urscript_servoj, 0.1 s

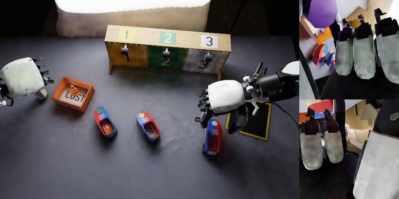R joints -32 -75 100 -92 74 20, 381 -144 59, -78 17 -61, -21 -98 0, 61, tips 38 115 70, 42 29 76, 22 73 5, 37 71 -9, 48 71 -25. L joints 74 -48 92 29 -65 56, 495 411 104, -2 -2 -100, 55 -83 0, 30, tips 45 -99 70, 44 -42 73, 22 -72 11, 34 -72 -3, 47 -70 -18. Camera 173 51 726, 40 1 -92, 2 -100 0
servoj([-0.5519, -1.3016, 1.7473, -1.6141, 1.2914, 0.3558]) # right
rq_move(88) # right
set_thumb([0.038, 0.115, 0.070]) # right
set_index([0.042, 0.029, 0.076]) # right
set_middle([0.022, 0.073, 0.005]) # right
set_ring([0.037, 0.071, -0.009]) # right
set_little([0.048, 0.071, -0.025]) # right
servoj([1.2946, -0.8365, 1.6132, 0.5132, -1.1299, 0.9802]) # left
rq_move(172) # left
set_thumb([0.045, -0.099, 0.070]) # left
set_index([0.044, -0.042, 0.073]) # left
set_middle([0.022, -0.072, 0.011]) # left
set_ring([0.034, -0.072, -0.003]) # left
set_little([0.047, -0.070, -0.018]) # left

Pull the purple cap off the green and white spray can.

rq_move(73) # right
set_thumb([0.038, 0.114, 0.070]) # right
set_index([0.042, 0.030, 0.076]) # right
servoj([1.3058, -0.8525, 1.6234, 0.5032, -1.1342, 1.0099]) # left
rq_move(227) # left
